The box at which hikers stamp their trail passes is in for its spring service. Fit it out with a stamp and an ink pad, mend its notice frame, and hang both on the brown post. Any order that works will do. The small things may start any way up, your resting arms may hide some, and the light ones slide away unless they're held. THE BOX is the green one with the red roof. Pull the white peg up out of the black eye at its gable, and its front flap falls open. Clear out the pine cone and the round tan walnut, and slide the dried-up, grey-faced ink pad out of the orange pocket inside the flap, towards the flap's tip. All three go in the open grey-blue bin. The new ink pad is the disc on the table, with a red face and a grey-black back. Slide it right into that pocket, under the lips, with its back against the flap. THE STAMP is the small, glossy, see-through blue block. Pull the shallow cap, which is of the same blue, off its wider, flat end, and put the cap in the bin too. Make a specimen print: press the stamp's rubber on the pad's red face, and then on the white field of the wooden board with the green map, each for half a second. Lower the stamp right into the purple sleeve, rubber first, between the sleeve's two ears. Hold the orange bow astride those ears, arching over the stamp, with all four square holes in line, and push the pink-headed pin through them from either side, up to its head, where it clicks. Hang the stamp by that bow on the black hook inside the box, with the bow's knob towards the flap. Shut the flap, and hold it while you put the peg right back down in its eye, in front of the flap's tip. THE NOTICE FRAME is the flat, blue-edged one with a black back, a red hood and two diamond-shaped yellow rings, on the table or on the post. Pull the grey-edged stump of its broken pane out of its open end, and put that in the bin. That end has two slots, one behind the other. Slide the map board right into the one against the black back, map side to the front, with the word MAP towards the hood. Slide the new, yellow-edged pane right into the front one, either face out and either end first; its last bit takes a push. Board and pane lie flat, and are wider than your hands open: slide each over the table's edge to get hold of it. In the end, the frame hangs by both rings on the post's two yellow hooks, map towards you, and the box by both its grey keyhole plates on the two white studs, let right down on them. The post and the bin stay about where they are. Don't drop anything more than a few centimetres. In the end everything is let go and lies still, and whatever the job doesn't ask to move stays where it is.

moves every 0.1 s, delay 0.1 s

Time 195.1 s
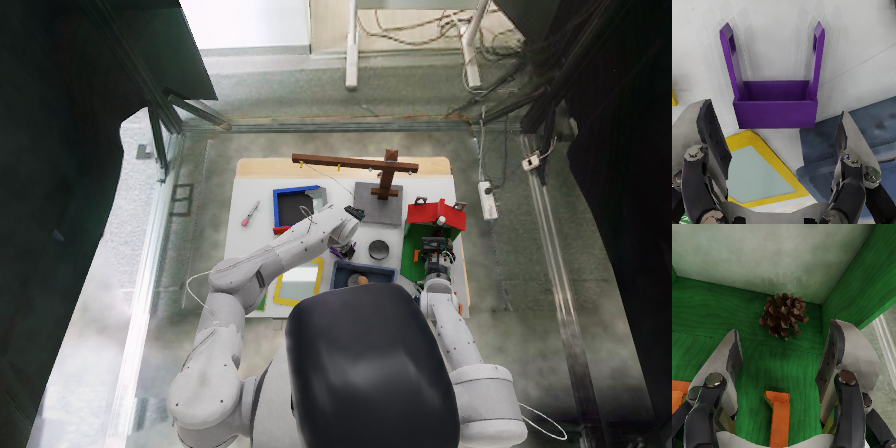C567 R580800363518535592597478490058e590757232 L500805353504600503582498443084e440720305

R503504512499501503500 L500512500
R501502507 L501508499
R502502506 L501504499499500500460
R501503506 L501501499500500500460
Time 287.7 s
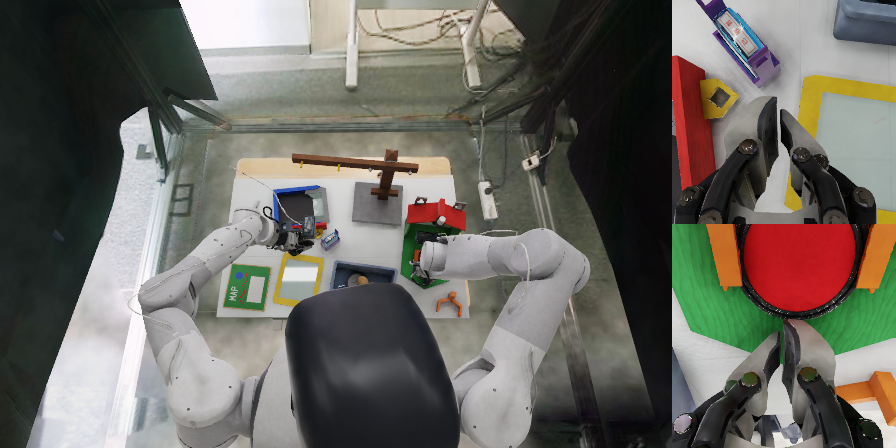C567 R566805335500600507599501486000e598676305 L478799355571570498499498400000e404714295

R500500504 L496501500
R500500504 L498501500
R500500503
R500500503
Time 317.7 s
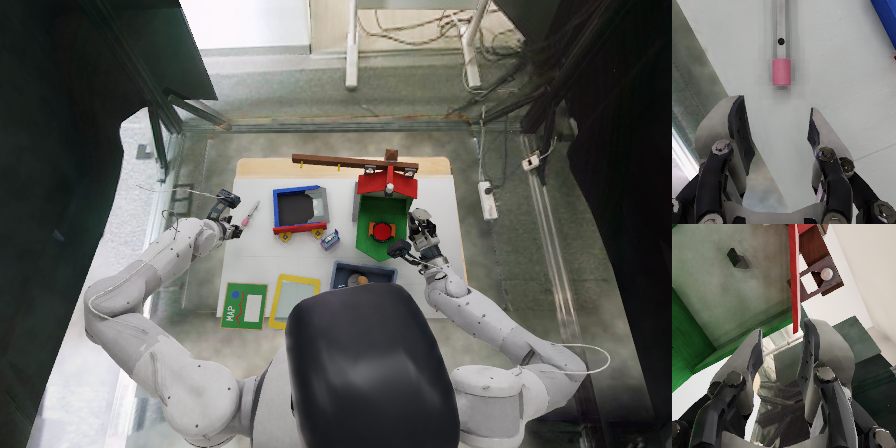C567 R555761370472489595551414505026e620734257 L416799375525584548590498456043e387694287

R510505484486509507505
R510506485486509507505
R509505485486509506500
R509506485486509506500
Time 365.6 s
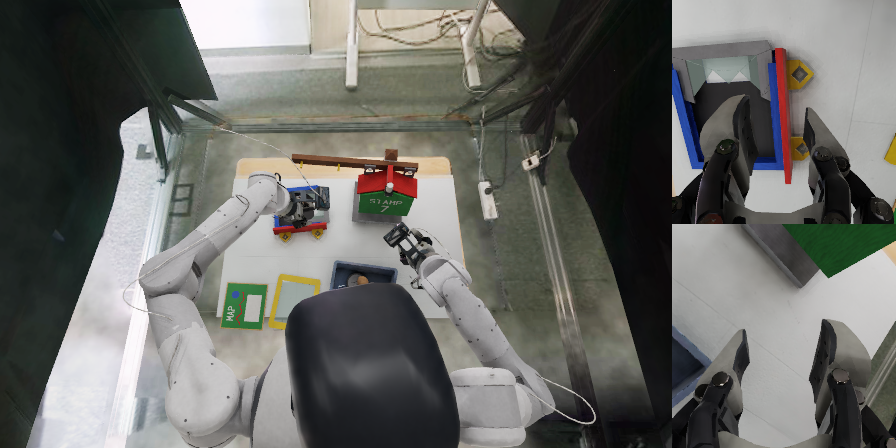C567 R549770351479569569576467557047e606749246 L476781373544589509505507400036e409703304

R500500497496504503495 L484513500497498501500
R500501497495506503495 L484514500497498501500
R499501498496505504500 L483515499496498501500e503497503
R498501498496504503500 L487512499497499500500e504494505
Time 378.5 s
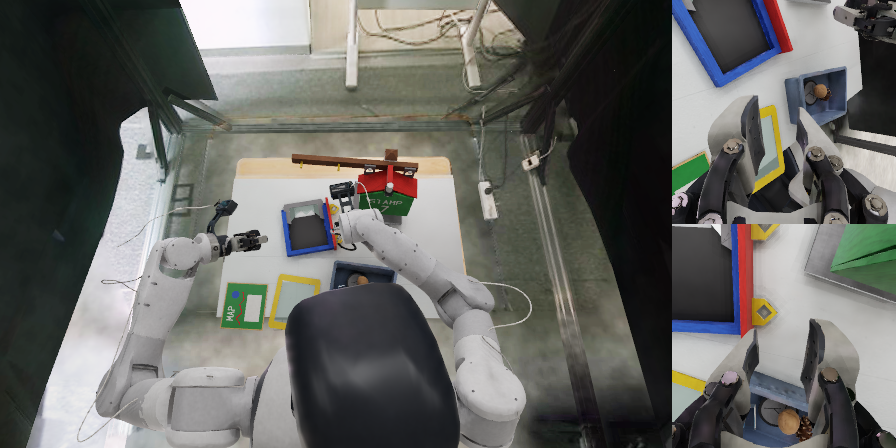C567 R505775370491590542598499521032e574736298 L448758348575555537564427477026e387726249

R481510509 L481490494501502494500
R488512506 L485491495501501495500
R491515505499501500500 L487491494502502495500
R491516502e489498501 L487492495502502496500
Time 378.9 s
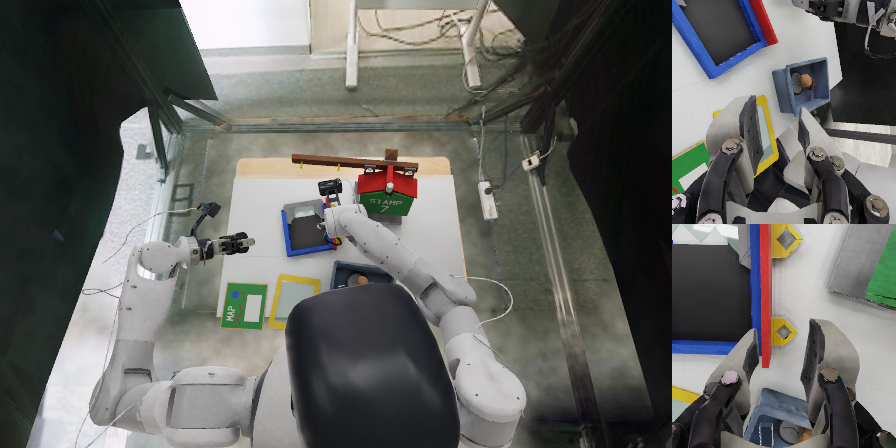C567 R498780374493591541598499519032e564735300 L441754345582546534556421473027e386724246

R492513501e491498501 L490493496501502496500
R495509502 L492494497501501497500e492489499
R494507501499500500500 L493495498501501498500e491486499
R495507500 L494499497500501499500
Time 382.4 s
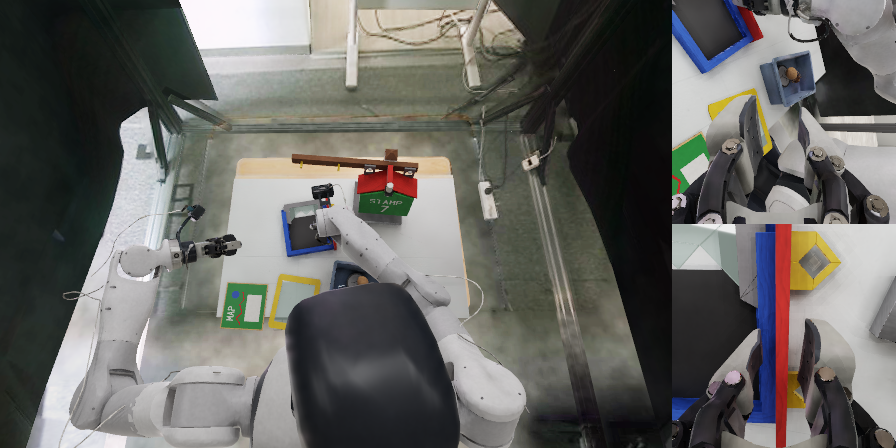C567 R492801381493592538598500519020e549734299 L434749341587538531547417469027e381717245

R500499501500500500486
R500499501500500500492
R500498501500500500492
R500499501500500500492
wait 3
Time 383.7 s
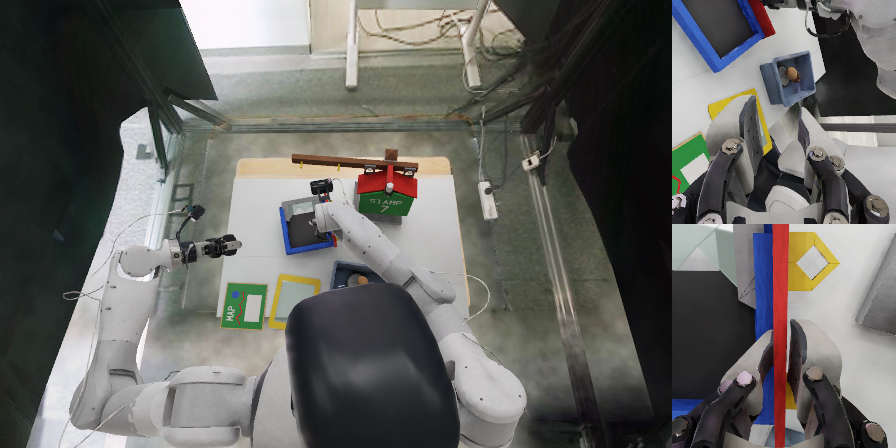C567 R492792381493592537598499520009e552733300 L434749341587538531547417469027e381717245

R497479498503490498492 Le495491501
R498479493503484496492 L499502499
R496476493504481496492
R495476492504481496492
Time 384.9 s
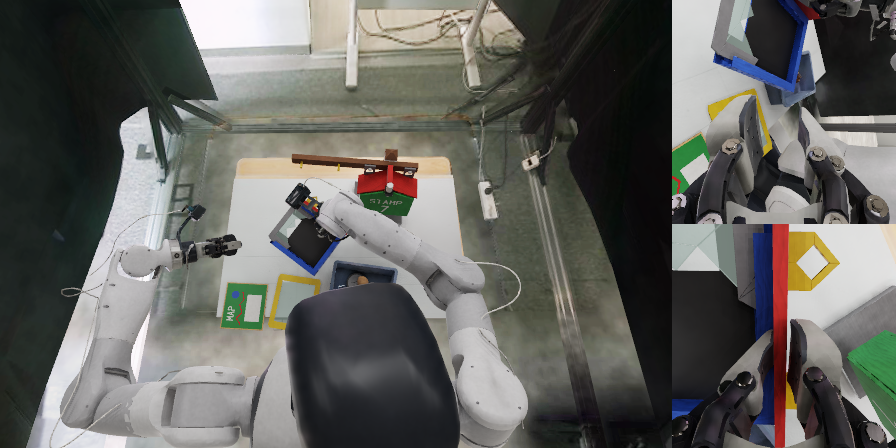C567 R486766371477589539556479580009e568723307 L434749341587538531547417469027e379713246

R496484498505482499492e514482507
R499485500507482498492
R497486499506482498492
R496487498505482499492
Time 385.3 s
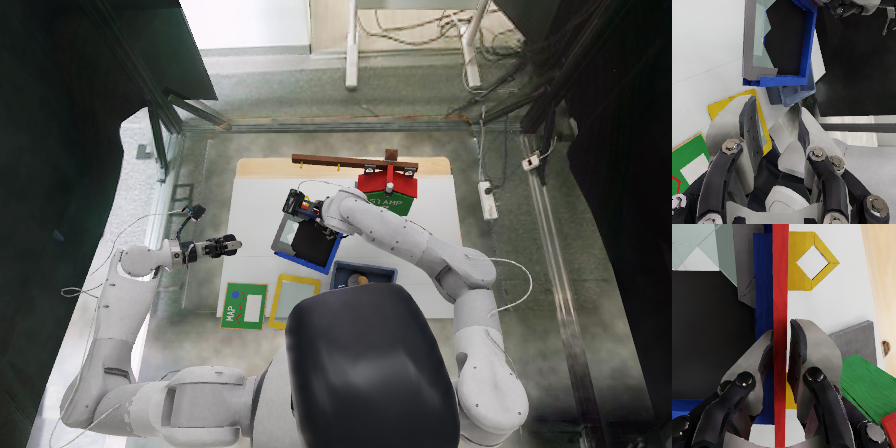C567 R484760370468587538532472591009e573718309 L434749341587538531547417469027e379713246

R496487500506483500492
R497489501506483500492
R496490502505482500492
R497491503505482500492
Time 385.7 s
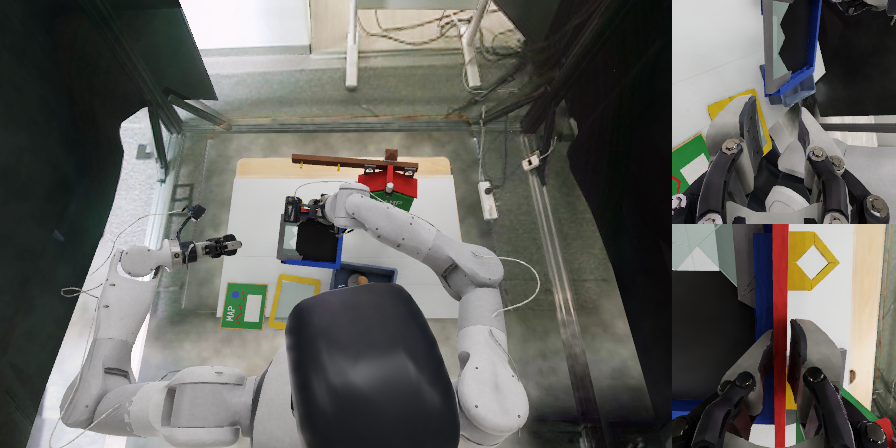C567 R482756369460585535510466593009e575715310 L434749341587538531547417469027e379713246

R498493506506483501492
R498494506505483501492
R498495506505483501492
R497494507505483502492
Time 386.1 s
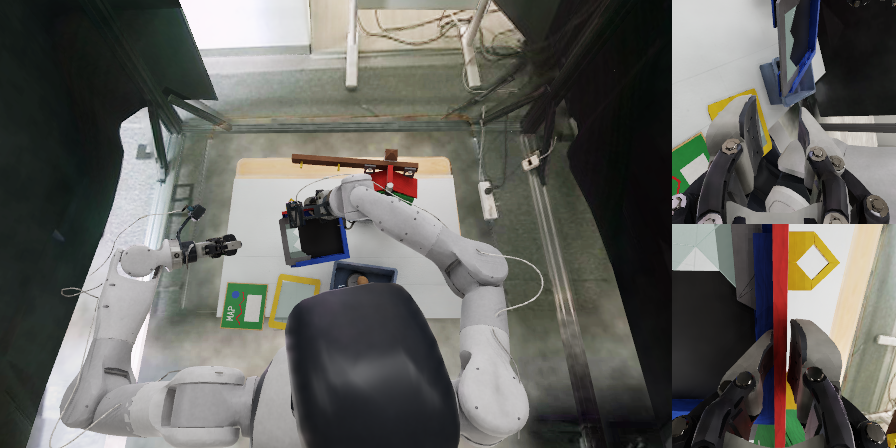C567 R480753370448581527481458589009e577712311 L434749341587538531547417469027e379713246

R497496506504483502492 Le498495501
R496496507504483502492e497481505 Le498495501
R495497507504483503492e495477506
R499498510505483501492
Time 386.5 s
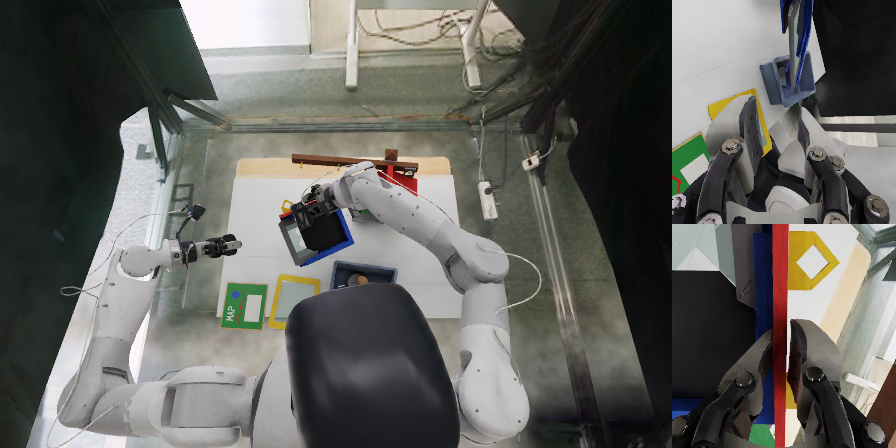C567 R478751372440578518463452580009e576708312 L434749341587538531547417469027e379712246

R499499510504483502492
R496498509503483503492
R498499509503485502492e477474504 L514505502
R499500510504488501492e475477503 L528510503
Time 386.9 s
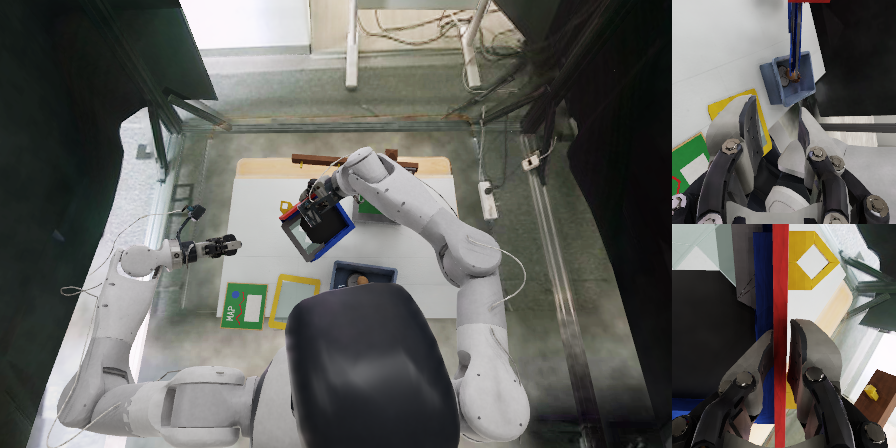C567 R476750375432573503444445562009e569700314 L435750342587538532548418469027e379713246

R502501511504489500492 L535511502
R503501507502494500492 L534511502
R503501505 L534511503
R502501502 L532510502
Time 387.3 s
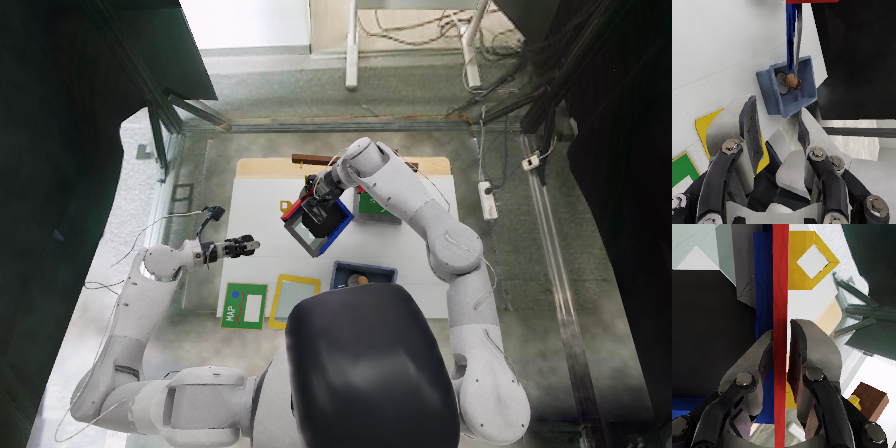C567 R475750377431572497438442553009e561695315 L447755343587539532548418470027e381718247

L521505501
L517504501
L517505502
Re500492500 L518505501
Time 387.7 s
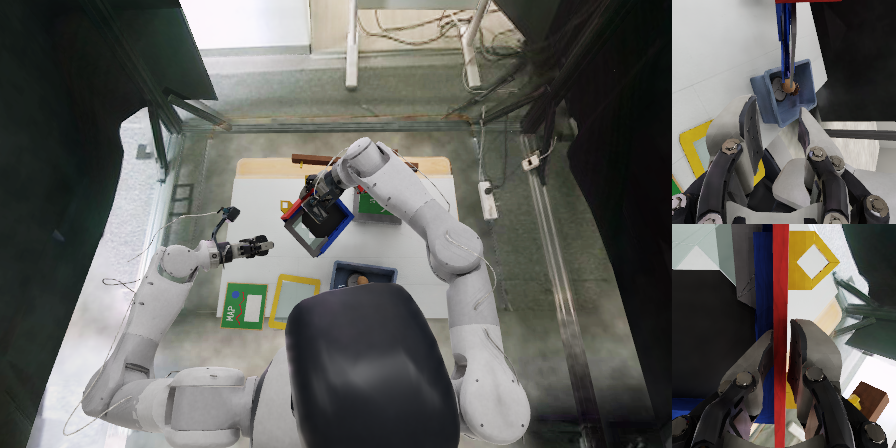C567 R475750377431572497438442553009e561694315 L455757344587539532548418469027e384722249

Re499491500 L514504501
R502501502 L511503500
L509502500
L509502501
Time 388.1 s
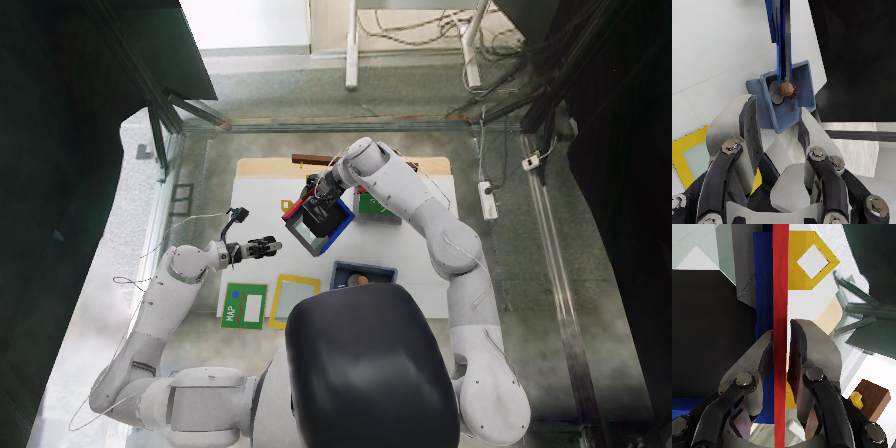C567 R476750378431572498438442553009e560692315 L460759344587538531547417469027e386724250

L508502501
L508502500
L508502500
L506501500
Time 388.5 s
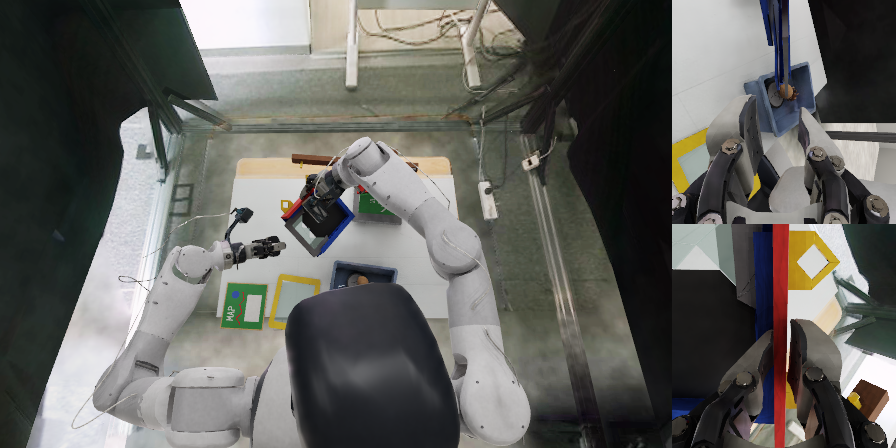C567 R476750378431572498438442553009e560692315 L463760344587538531547417469027e387725250

L503500500e504505499
Re500495500 Le504505499
Re500495500
R502502501
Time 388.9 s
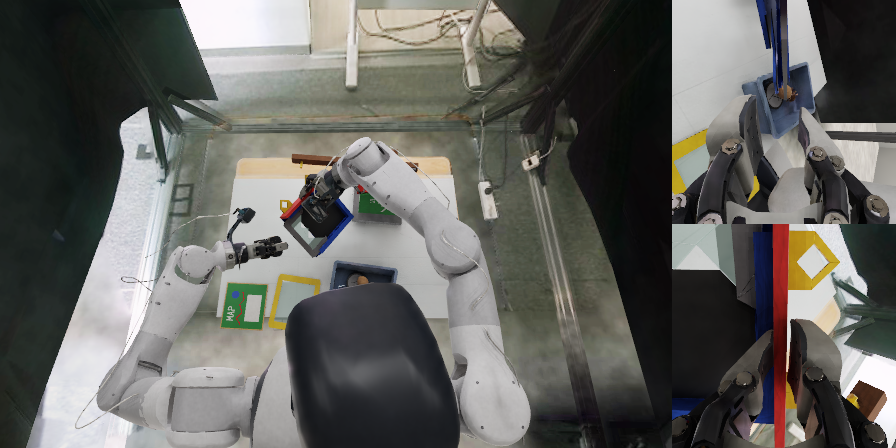C567 R475750378430572497438442553009e560692315 L464760344587538531547417469027e388727251

hold
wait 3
L511504504500500500496
L519507507
L516505505
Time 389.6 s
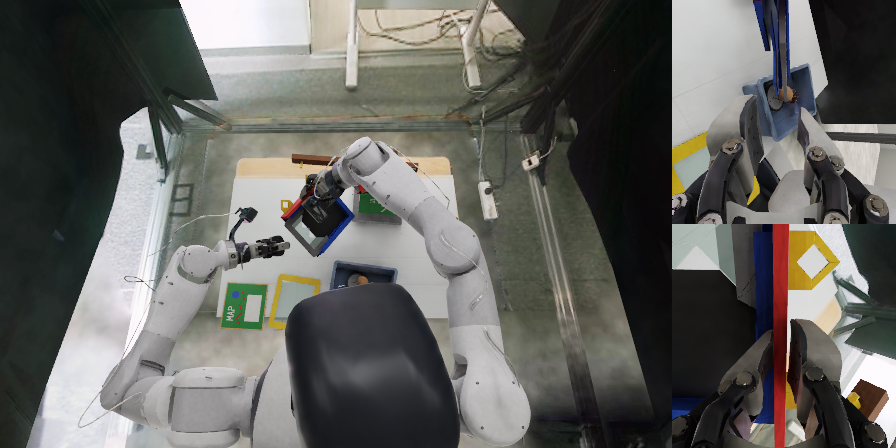C567 R476750378431572498438442553009e560691315 L465761345587539532548418469027e389728251

L513504504
L513505505
L513505504500499500500
L509504504
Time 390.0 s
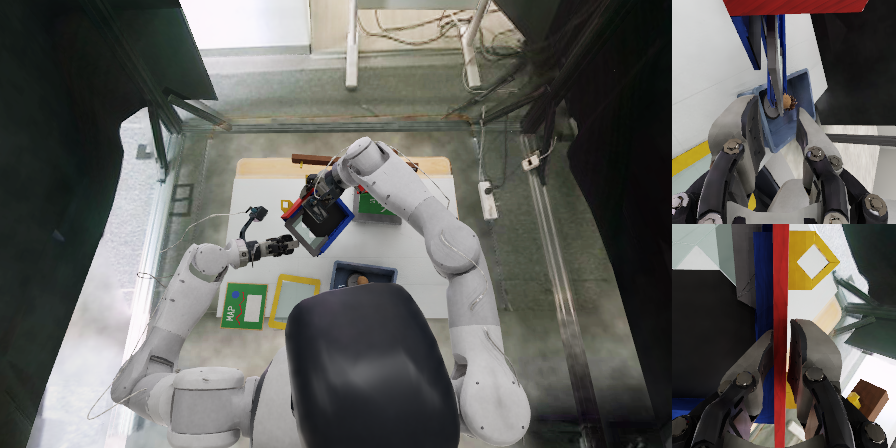C567 R476750378431572498438442552009e560691315 L472763347587538532548418469024e392731254

L508503503
L507502503
L506503503
L506503503
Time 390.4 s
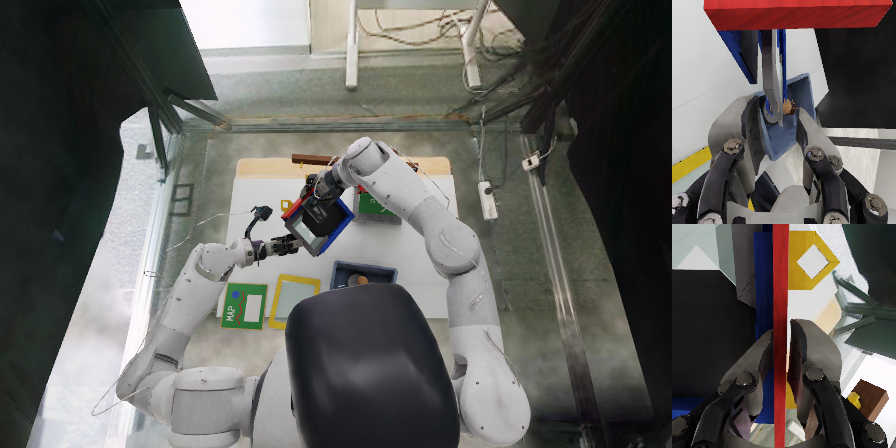C567 R476750378431572498438442552009e560691315 L475764348587538532548418470024e394732255

L506503503
L505502502
L503501501500500500476
L501501500500500500476
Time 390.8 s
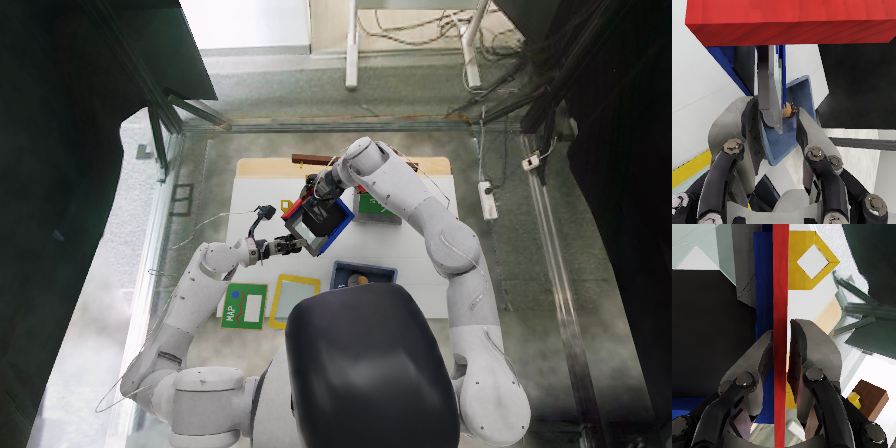C567 R476750378431572498438442552009e560691315 L477765348587538532548418470018e395733256

L500501500500500500488
hold
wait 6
L493499490
L485498480
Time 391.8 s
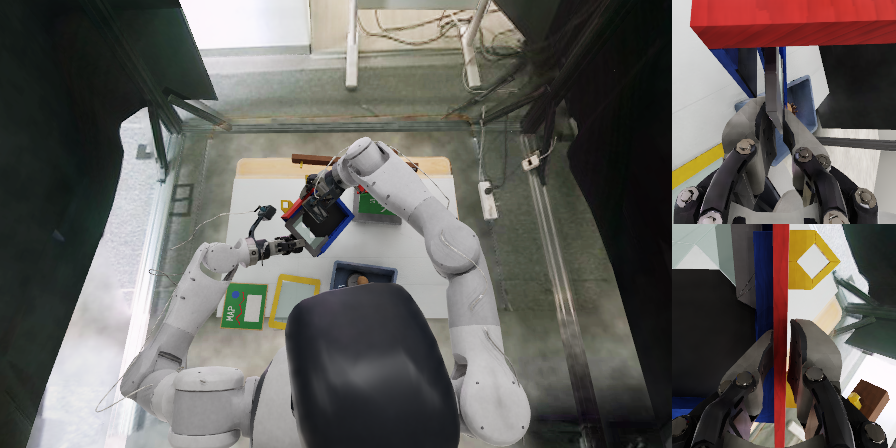C567 R476750378431572498438442553009e560691315 L477765348587538532548418470004e395733255

L481498474
L480498474
L481497474
L481496474499499500497
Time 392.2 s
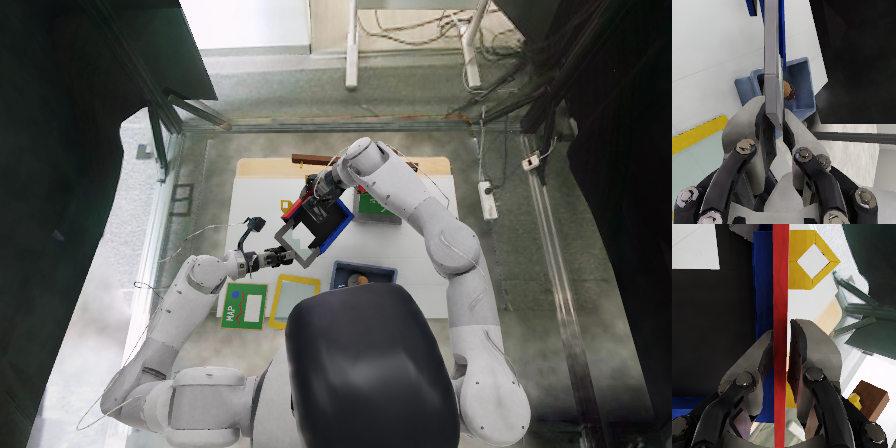C567 R476750378431572498438442553009e560691315 L470765338587538532547417470004e389728246

L497491481492495501497
L512488488485492502497
L521486490485492501497
L521491492485492502497
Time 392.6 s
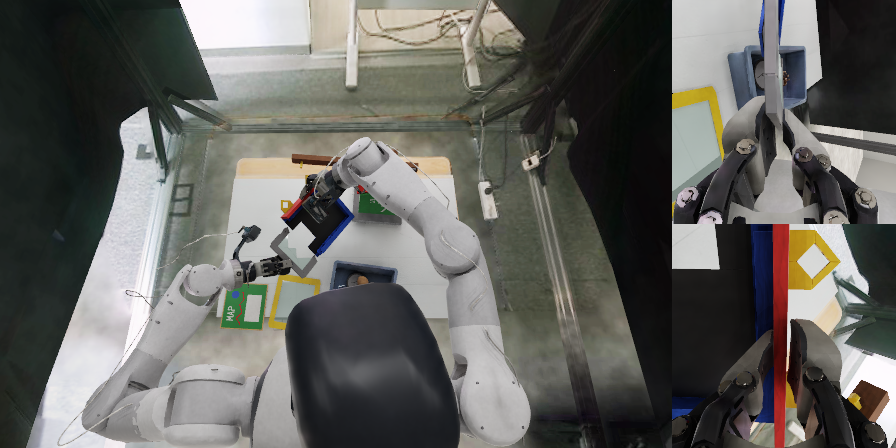C567 R476750378431572498438442553009e560691315 L469762332584544533550415484004e385723241

L522495492485492502497e508511503
L523496493485492501497e511515505
L523497492485492500497
L523497493485491501497
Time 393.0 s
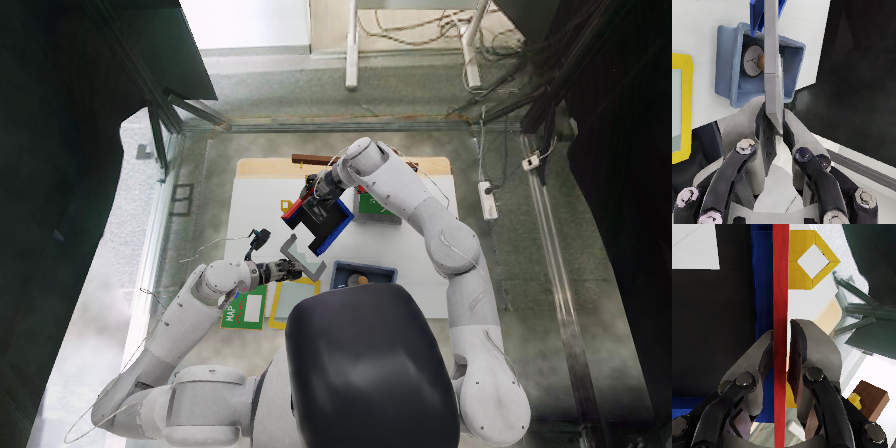C567 R476750378431572498438442552009e560691315 L478761328577556532554417515004e388727243

L524498493485491501497
L524498493485492500497
L524499493484492500497
L524499493485492501497
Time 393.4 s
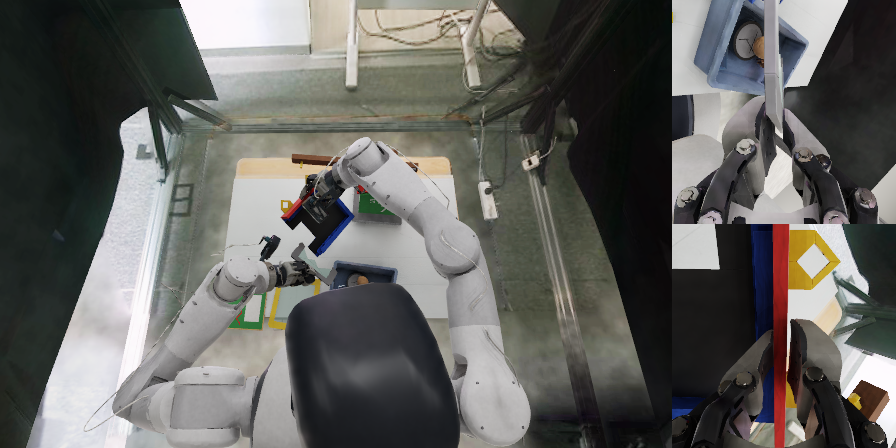C567 R476750378431572498438442552009e560691315 L485761326571564528553425539004e394733246

L524499493485492501497
L517507491482491505497e473456555
L519509489479489506497e489469551
L519510489478488506497e502483546
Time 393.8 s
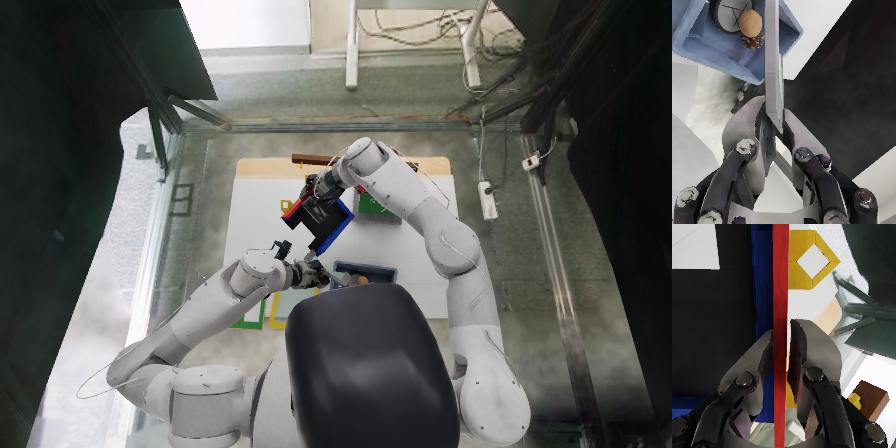C567 R476750378431572498438442552009e560691315 L496760323569569522546435560004e391727261

L521509489478489506497e513496539
L523507489479490505497e519503535
L524505491481491503497
L522505494484492502497
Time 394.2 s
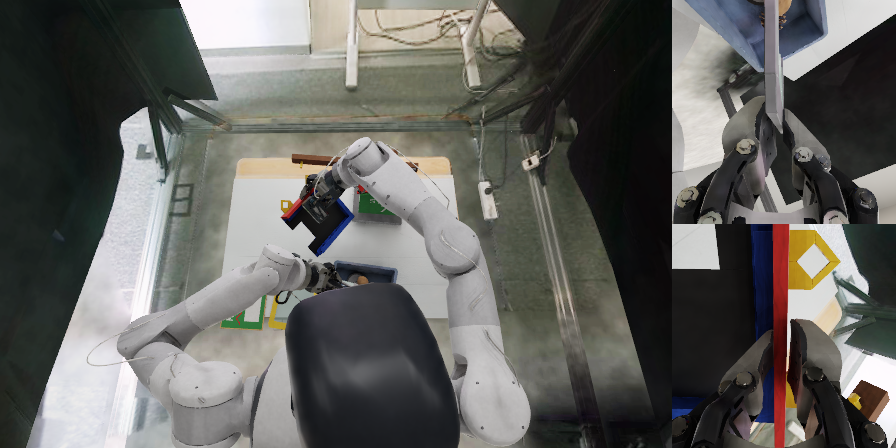C567 R476750378431572498438442552009e560691315 L504763319562578510538460584004e395725275

L521506495485492502497e515495527
L522507494485492502497e515493526
L520511495485492502497
L521513493484491502497
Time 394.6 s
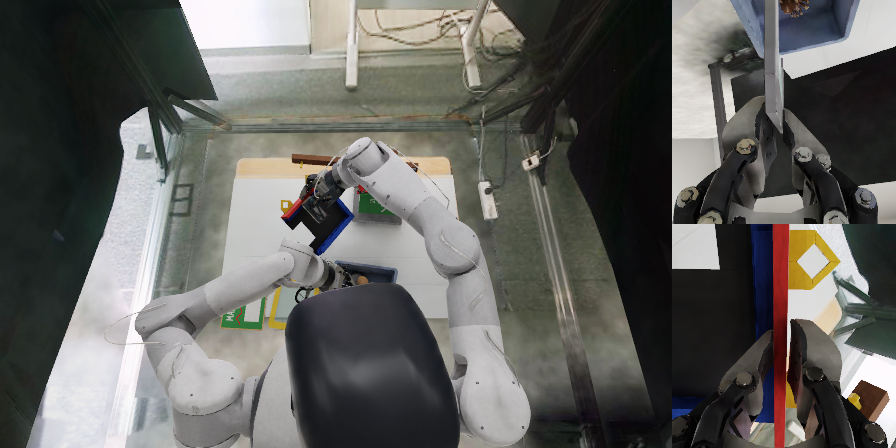C567 R476750378431572498438442552009e560691315 L513766316558581498527483595004e403725284

L519522494486492502497
L518528495488494501497
L513526495489495501497
L508523498494497500497
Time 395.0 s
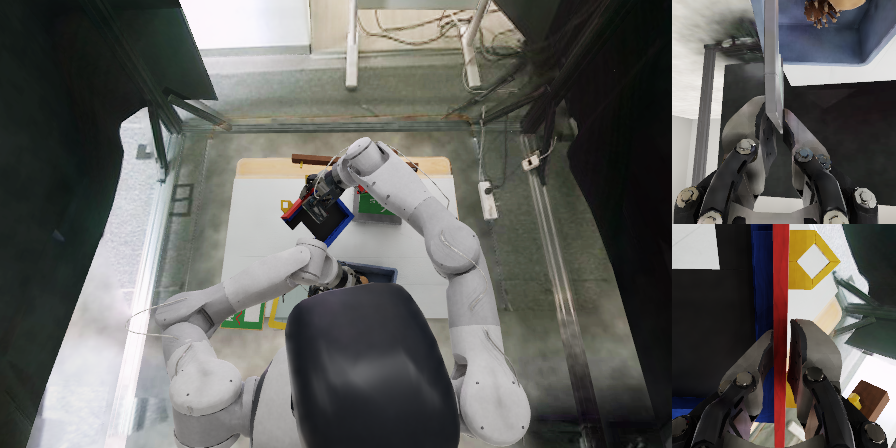C567 R476750378431572498438442552009e560691315 L520776314557582488517503599004e411729287

L504521502497498500497
L502520501
L502516501
L502512500499500500497
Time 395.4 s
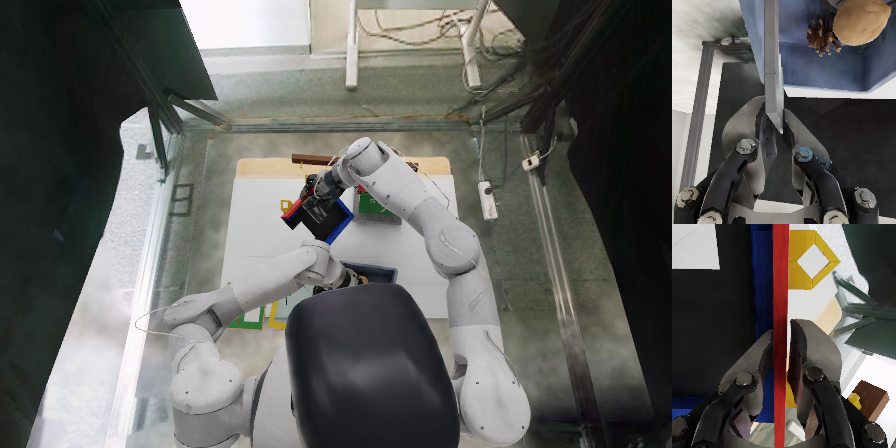C567 R476750378431572498438442552009e560691315 L521784315557581487514507599004e414732286

L502509500
L502507501
L501507500e499497503
L501506500e499497503
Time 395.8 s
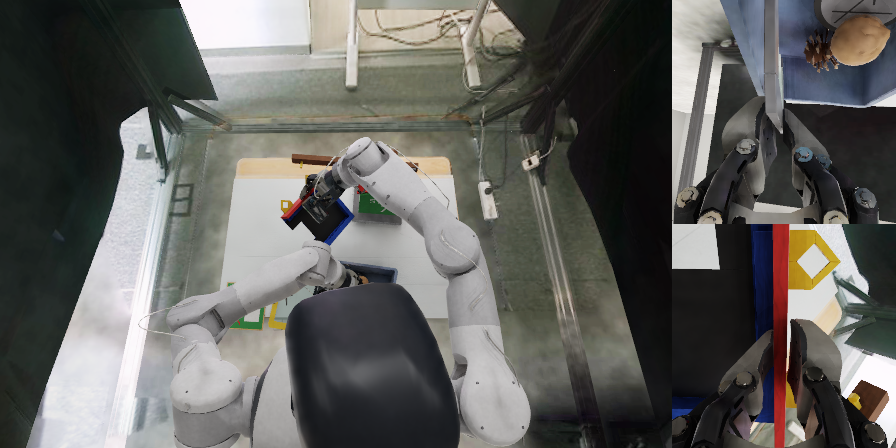C567 R476750378431572498438442552009e560691315 L522788315557581486514508599004e415733286

L498507502
L499507503
L500505501
L501501499499500499514
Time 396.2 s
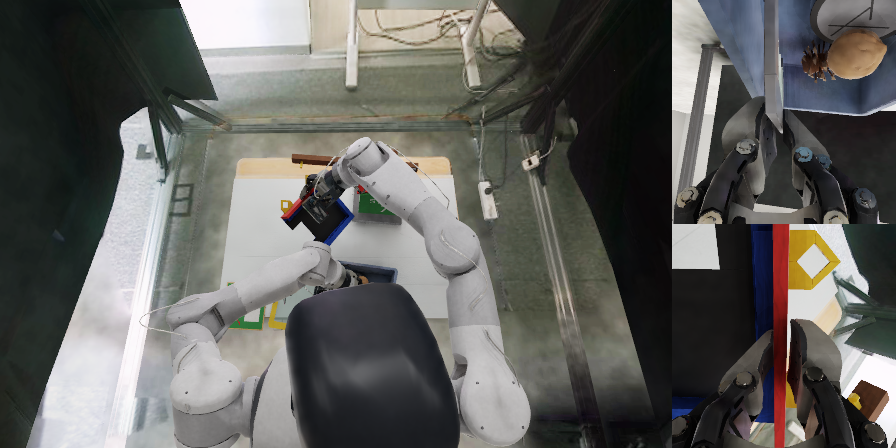C567 R476750378431572498438442552009e560691315 L521790316556581486514507599004e415732286

L501501499500500499512
L501500499500500500509
hold
hold
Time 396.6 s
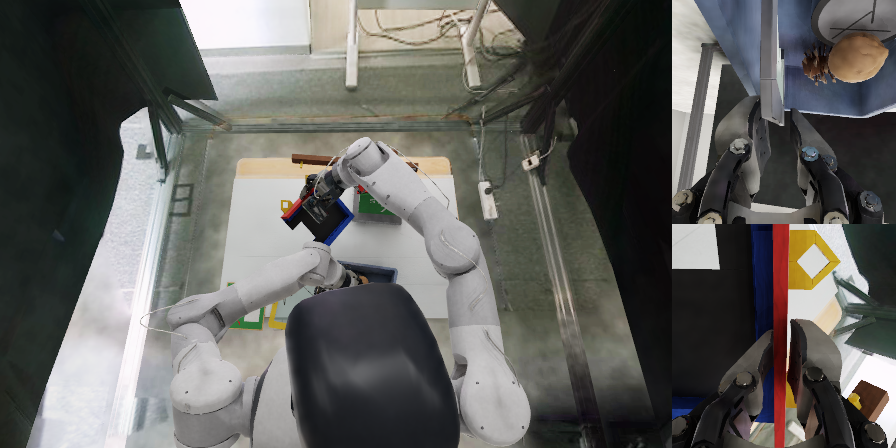C567 R476750378431572498438442552009e560691315 L521791316557581486513508599014e415732286

hold
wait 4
L494490502
L487480504
L475475504506499500500
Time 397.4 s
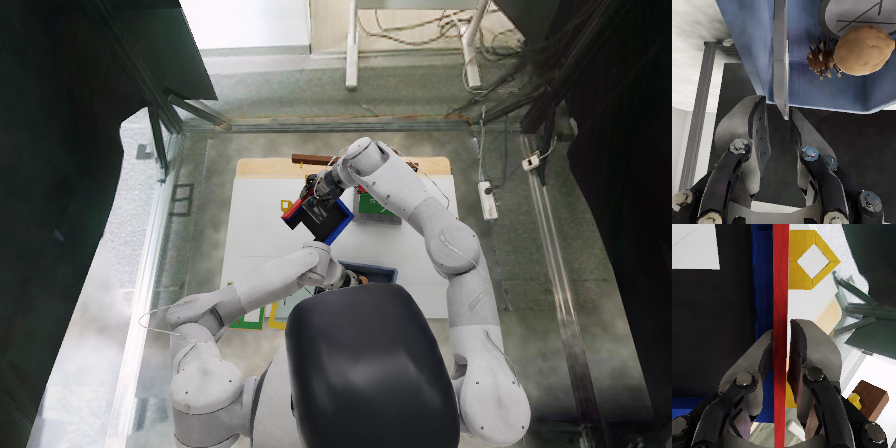C567 R476750378431572498438442552009e560691315 L521789315557581485514509599014e415732286

L468475499511498501500
L465484491514498501505
L466491488515498501505
L475496488510498501500
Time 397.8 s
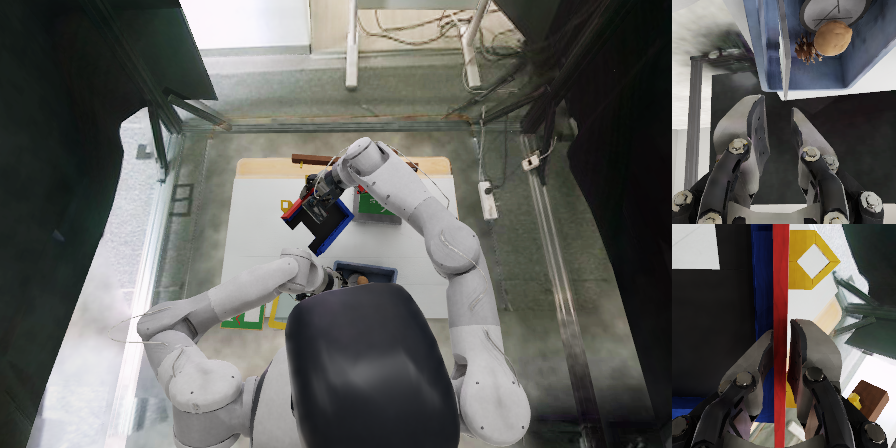C567 R476750378431572498438442552009e560691315 L508780315556583501511491599017e400726280

L475499489511498501500
L469501489514498501500
L474503487509499501500
L475504487510499501500
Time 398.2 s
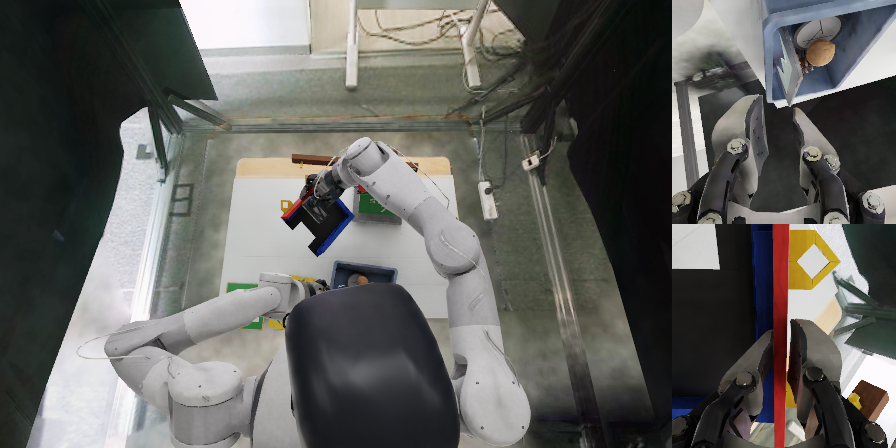C567 R476750378431572498438442552009e560691315 L497779312555582518508474596019e388720268

L469504488514498502500
L473506485509498502500
L475506484509498501500
L469506486513498502500
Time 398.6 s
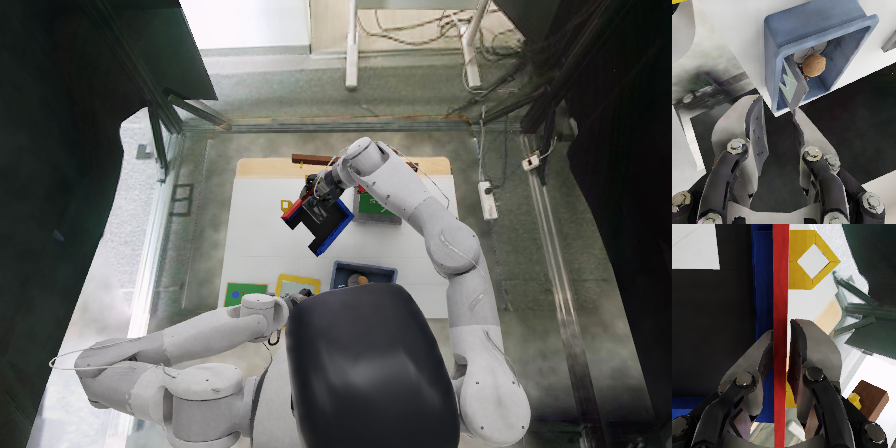C567 R476750378431572498438442552009e560691315 L486780309554577534506456590019e380711258

L473508484508499502500
L474507484509499502500
L469506487514498502500
L474509484508498502500
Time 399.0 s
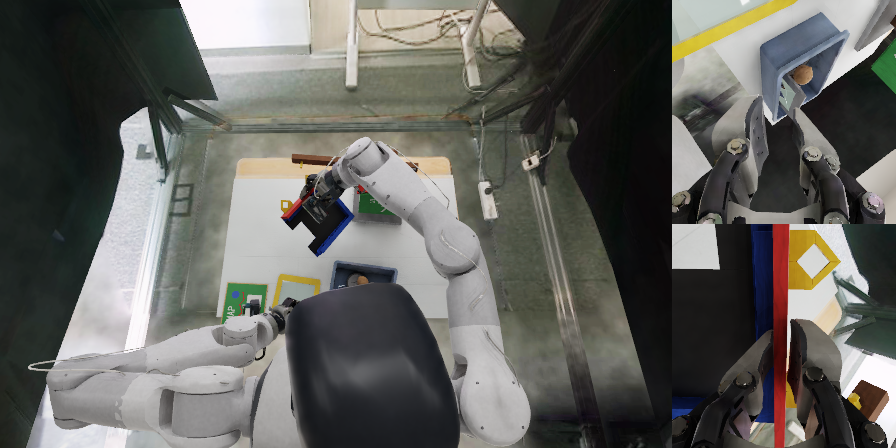C567 R476750378431572498438442552009e560691315 L475780306552569551504439579019e375701250

L473510484508498502500
L468506487513498502500
L471510485508498503500
L472509485509498502505
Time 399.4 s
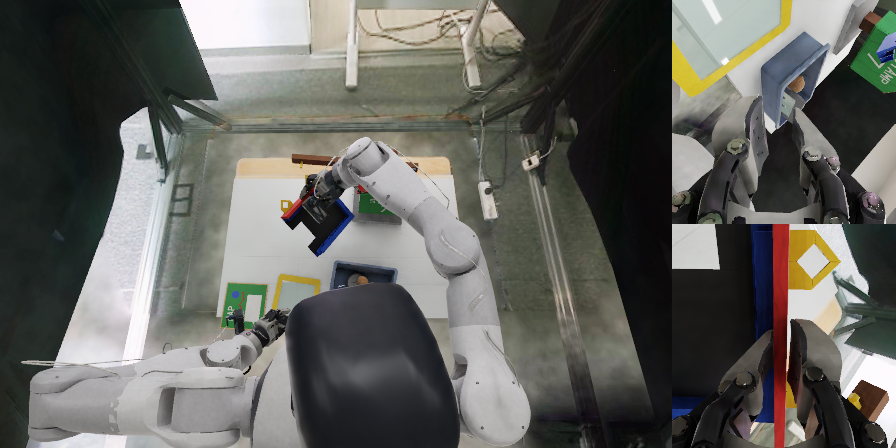C567 R476750378431572498438442552009e560691315 L464782302549560563502426568019e373694246

L468507487513498502505
L471511485508498503500
L472510486509498503500
L468508487514498503500
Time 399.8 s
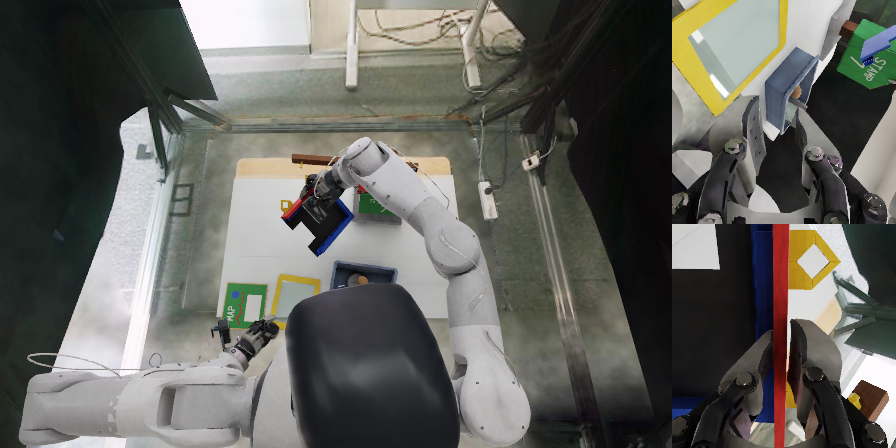C567 R476750378431572498438442552009e560691315 L453783299546548574501416554023e372692244

L473511487509498502500
L474514487508498502500
L471514488513498502500
L473516487510499502500e505518486
